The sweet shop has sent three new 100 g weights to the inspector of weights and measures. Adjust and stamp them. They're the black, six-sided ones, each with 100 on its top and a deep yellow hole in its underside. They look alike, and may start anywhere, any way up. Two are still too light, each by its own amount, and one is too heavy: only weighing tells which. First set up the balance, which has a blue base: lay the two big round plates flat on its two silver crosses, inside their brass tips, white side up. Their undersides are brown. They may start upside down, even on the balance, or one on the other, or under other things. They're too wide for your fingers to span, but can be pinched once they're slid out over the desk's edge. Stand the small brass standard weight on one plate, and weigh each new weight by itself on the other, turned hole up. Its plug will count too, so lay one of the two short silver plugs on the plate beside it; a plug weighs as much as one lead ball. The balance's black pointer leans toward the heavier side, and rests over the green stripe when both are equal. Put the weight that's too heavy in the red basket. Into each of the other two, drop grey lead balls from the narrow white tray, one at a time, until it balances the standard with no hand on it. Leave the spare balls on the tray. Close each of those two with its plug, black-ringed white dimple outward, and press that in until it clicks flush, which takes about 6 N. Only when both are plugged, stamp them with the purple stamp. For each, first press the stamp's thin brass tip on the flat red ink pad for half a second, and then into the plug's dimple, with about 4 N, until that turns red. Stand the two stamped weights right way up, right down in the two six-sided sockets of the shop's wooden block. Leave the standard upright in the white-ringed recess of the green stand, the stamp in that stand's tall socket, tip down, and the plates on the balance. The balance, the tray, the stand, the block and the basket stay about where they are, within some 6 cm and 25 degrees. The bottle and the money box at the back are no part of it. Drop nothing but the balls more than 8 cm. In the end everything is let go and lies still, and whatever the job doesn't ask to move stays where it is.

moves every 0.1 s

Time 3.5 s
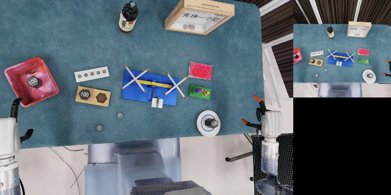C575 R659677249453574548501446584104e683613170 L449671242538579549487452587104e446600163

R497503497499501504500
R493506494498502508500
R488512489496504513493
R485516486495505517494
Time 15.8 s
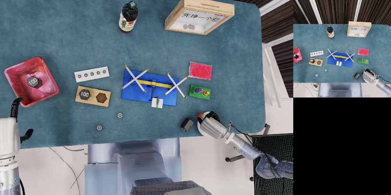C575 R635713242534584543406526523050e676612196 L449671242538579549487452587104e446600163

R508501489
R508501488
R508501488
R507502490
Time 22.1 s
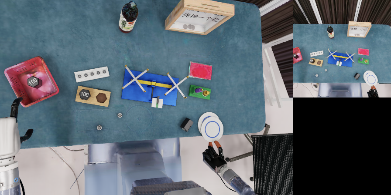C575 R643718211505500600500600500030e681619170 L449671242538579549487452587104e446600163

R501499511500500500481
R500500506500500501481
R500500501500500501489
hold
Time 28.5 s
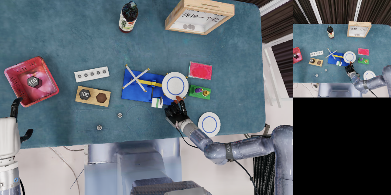C575 R588702263505499600499600501006e632609228 L449671242538579549487452587104e446600163

hold
hold
hold
hold
R500501499500501500514
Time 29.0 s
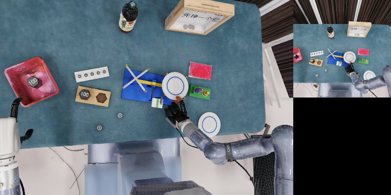C575 R588702263505499600499600501008e632609228 L449671242538579549487452587104e446600163

R500502497500500500514
R500501498500500500508
hold
hold
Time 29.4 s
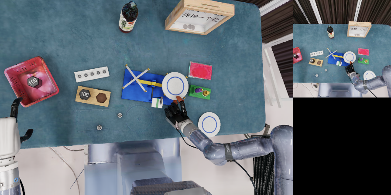C575 R588703263505499600499600502014e632610228 L449671242538579549487452587104e446600163

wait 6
R498500492
R498499485
R496493477496496500500
R497486474493493499500
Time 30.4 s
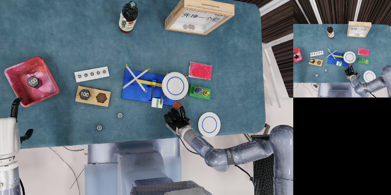C575 R587701255502503600499600497014e633607228 L449671242538579549487452587104e446600163

R508481483491490497508
R520481491490488496508
R533488501492490495513
R537496505493491495511
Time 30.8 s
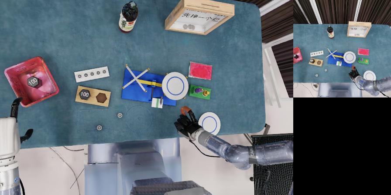C575 R595697250486517598507598484023e638589226 L449671242538579549487452587104e446600163

R536500506494493495507
R535503504495492494512
R535507501495490492511
R529507500496493493507
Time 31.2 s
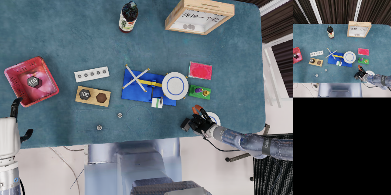C575 R609699251476526593519596478032e638580224 L449671242538579549487452587104e446600163

R525507498496492491511
R527510494495489488511
R530509495495490485513
R529509495496490484510
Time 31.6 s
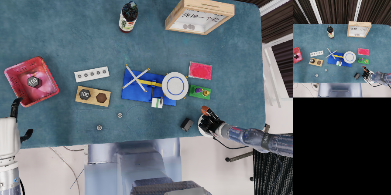C575 R621703249470537588539589476043e628578225 L449671242538579549487452587104e446600163

R526507496496491484510
R525507495496492483508
R522506495496492482507
R520506494496493482505
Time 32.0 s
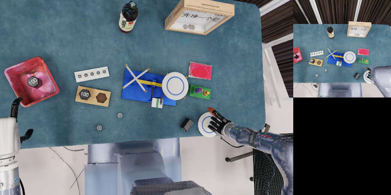C575 R632705247472549583562575476049e609582226 L449671242538579549487452587104e446600163

R519506494496493482500
R518505495496494484500
R512504497497496489500
R509505499498497492500
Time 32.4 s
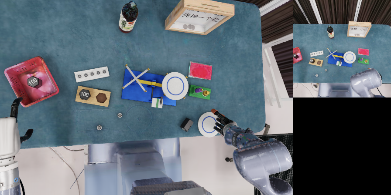C575 R638707246478557579576561478049e592590222 L449671242538579549487452587104e446600163

R509505499498497493500
R509505499498498493500
R507504500499499494500
R504503500499498496500
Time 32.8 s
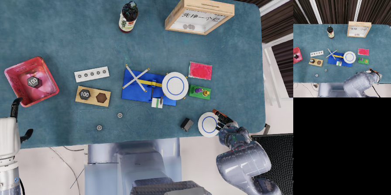C575 R642709245482560578582553479049e586596220 L449671242538579549487452587104e446600163

R503504500499498497500
R503506501
R502507501499499498500
R502505500
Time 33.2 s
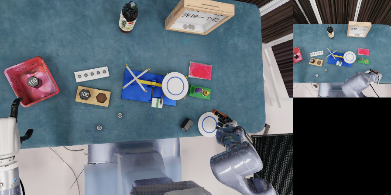C575 R643711245482561577584550479049e585599219 L449671242538579549487452587104e446600163

R501502500
hold
hold
hold
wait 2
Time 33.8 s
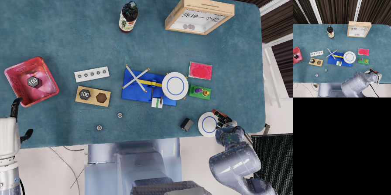C575 R643711245482561577584550479049e584600218 L449671242538579549487452587104e446600163

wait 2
R500503501
R500506501
R500505500
R500503499
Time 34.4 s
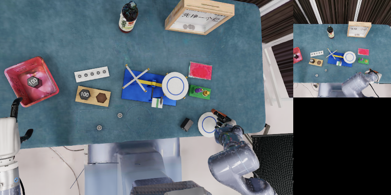C575 R643713246482561577584550479049e584601219 L449671242538579549487452587104e446600163

R500503500
R501504500
R501504499
R500503499
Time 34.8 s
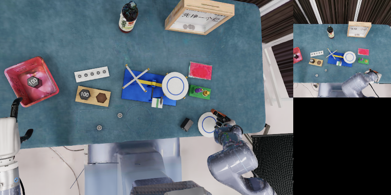C575 R643714246483561577584550479049e585602219 L449671242538579549487452587104e446600163

R500503500
R500503500
hold
R500500500
hold
R500499500
R499498500
hold
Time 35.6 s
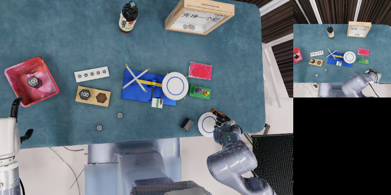C575 R643714246482561577584550479049e584603218 L449671242538579549487452587104e446600163

R498498497
R498497494
R493498490
R489499488
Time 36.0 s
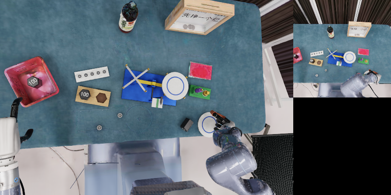C575 R641713243483561577584550479049e583602217 L449671242538579549487452587104e446600163

R492500491
R493501491
R492501490
R492501489
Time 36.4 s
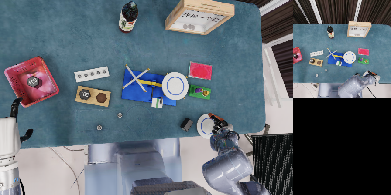C575 R638713241483561578584550479050e580601215 L449671242538579549487452587104e446600163

R493501491
R494501492
R495501493
R495502493
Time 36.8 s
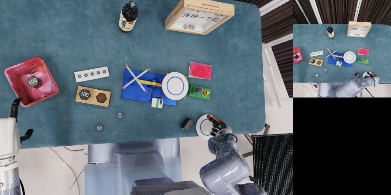C575 R637713238483561577584550479050e578601214 L449671242538579549487452587104e446600163

R495501492
R496501493
R498501495
R499501497
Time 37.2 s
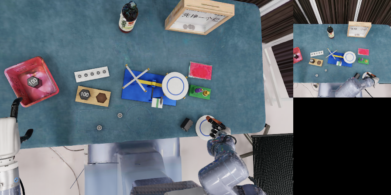C575 R636713237483561577584550480050e578601213 L449671242538579549487452587104e446600163

R499501497
R499501497
R499501497
R499501497
R499501498
R499501498
R499501498
R501496500500501500500
R502490501
R506484500502502505500
R509482499505503508500
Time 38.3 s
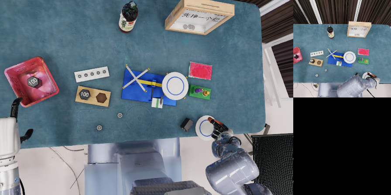C575 R637709236481560578582554479050e584596217 L449671242538579549487452587104e446600163

R513487494507507512500
R514493491508508515500
R517495489508510516496
R518495489508510516500
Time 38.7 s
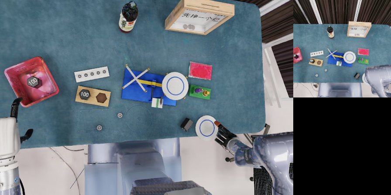C575 R642707231477548584566572477050e613589227 L449671242538579549487452587104e446600163

R519495487508510516493
R520496485508511515495
R518497480508511514493
R515498477509511514495
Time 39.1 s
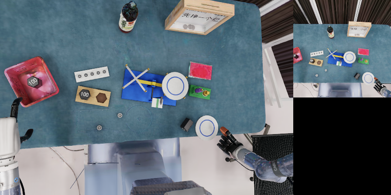C575 R647706224478534591544587478042e647592223 L449671242538579549487452587104e446600163

R507502471508512514493
R501504468508512513495
R493508468508511511494
R488511468508511510500
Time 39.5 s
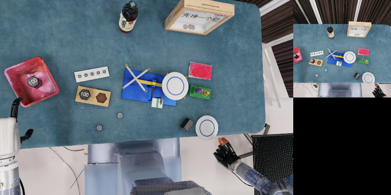C575 R645708212488520597524596483032e668604208 L449671242538579549487452587104e446600163

R488510475506508508500
R485512479506508507500
R483514483507509507500
R482513483505508507500
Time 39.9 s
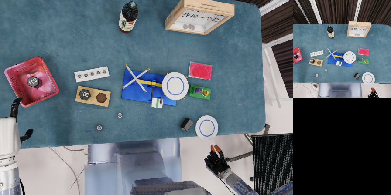C575 R639713204497510599511599490031e673621195 L449671242538579549487452587104e446600163

R485511491505506506500
R487510497505505505500
R489508499504505504500
R491507499503504503500
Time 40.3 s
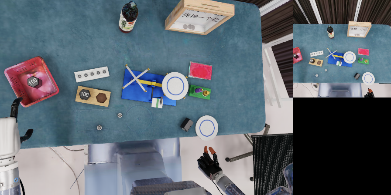C575 R634717202504504600504600495031e672630188 L449671242538579549487452587104e446600163

R493505499503503502500
R496504500502502501500
R497503501501502501500
R497503503502502501500
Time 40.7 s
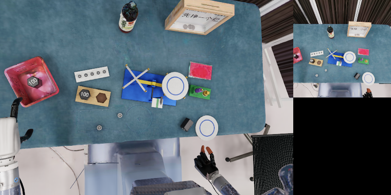C575 R631718203507502600501600498031e671633185 L449671242538579549487452587104e446600163

R497503504
R497503504501502501500
R499502502
hold
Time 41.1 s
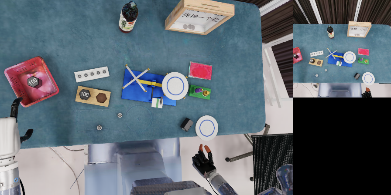C575 R630719204509500600499600500031e670635185 L449671242538579549487452587104e446600163

R502501499
R502501499
hold
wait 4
R505500506
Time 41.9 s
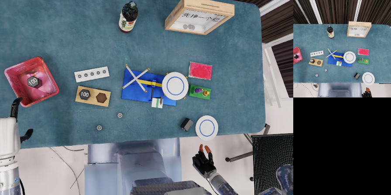C575 R630719204510501600499600499030e670635185 L449671242538579549487452587104e446600163

R509500511
R511499518
R509499521
R506499519
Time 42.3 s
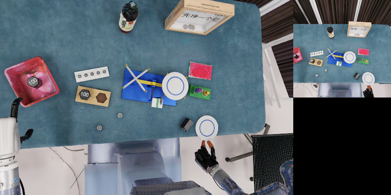C575 R634719210510501600499600499030e670631190 L449671242538579549487452587104e446600163

R503499515
R501500510501499500481
R500499507501499500481
R500499503500499500488
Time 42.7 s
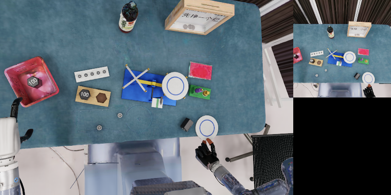C575 R634719214509500600500600500007e670630192 L449671242538579549487452587104e446600163

R500499502500500500495
hold
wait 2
R499484501
R499470501
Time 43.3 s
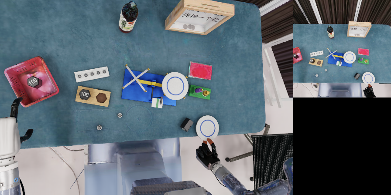C575 R634715214509501600499600499006e671628193 L449671242538579549487452587104e446600163

R502478501
R503493501
hold
hold
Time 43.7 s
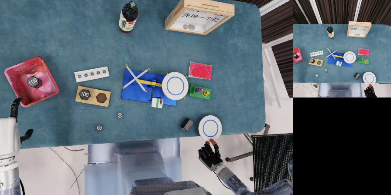C575 R634712214509501600500600500006e672625194 L449671242538579549487452587104e446600163

hold
R495490506503499501499
R491481511506499503499
R485471521509499505499
R482466529510499506499
